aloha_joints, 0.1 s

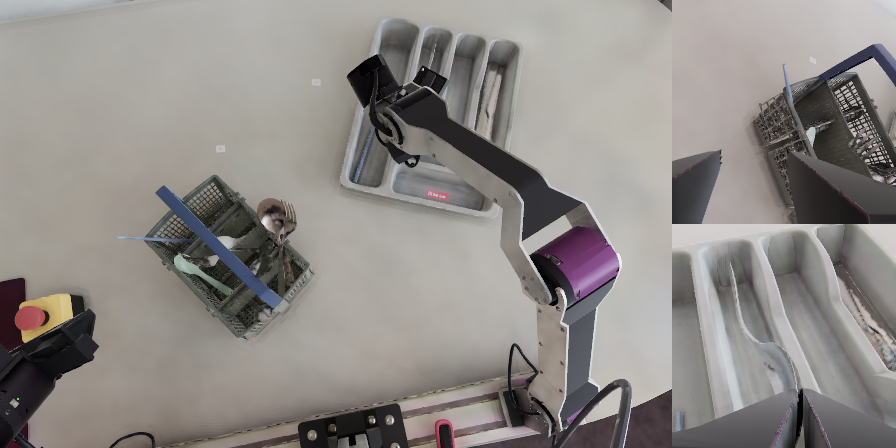R joints 21 127 95 -38 40 58, 496 -236 92, 46 -53 -71, -71 -70 7, 3. L joints 25 49 48 -56 26 0, 229 308 219, 64 -18 -75, 15 -92 35, 39. Camera 147 -1 762, 26 -5 -96, -19 -98 0
[0.432, 0.854, 0.836, -0.973, 0.449, -0.009, 0.44, 0.361, 2.224, 1.653, -0.656, 0.696, 1.004, 0.03]

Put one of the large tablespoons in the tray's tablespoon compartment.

[0.432, 0.854, 0.836, -0.973, 0.449, -0.009, 0.46, 0.367, 2.249, 1.647, -0.638, 0.690, 1.048, 0.00]
